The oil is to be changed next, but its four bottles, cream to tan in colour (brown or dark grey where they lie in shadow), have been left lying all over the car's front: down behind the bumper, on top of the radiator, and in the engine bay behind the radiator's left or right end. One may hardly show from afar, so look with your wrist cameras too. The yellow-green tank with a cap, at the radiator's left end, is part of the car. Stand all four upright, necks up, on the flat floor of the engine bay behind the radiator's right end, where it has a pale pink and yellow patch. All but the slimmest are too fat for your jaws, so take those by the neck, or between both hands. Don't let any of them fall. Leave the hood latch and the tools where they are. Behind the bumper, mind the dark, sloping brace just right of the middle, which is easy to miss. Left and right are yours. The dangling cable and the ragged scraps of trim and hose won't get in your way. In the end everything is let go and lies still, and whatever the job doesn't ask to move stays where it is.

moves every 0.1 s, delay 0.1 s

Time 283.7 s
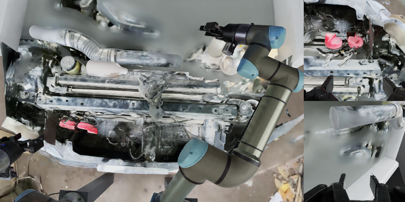C578 R557713375437563546433427508047 L382708259504589546400500507088

R447512492476512507500
R446513490475512506500
R445512488475513505500
R446512486475514504500
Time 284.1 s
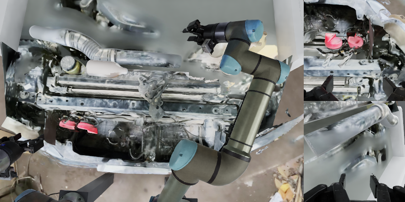C578 R536717372438571534444430544047 L382708259504589546400500507088

R446515484474515503500
R446512481474516502500
R447510480475516501500
R449512479476516500500
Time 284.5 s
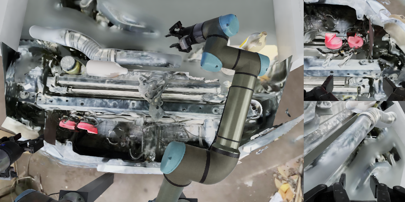C578 R519721366441577523456445571047 L382708259504589546400500507088

R451510478477516499500
R453509477478516498500
R455507476479516497500
R457507475480516496500
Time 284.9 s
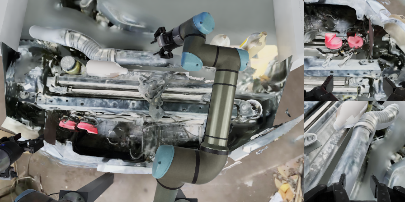C578 R499726357446584510475473593047 L382708259504589546400500507088

R460507475481515495500
R463506476483515495500
R467505477485514495500
R470507478486513495500
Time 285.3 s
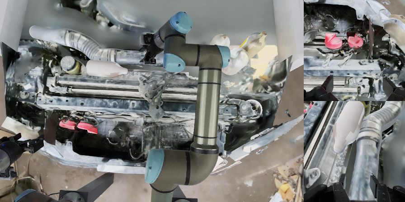C578 R487727349452588501490493599047 L382708259504589546400500507088

R473504479487512494500
R475503481489511494500
R479505483491510495500
R483505486492508496500
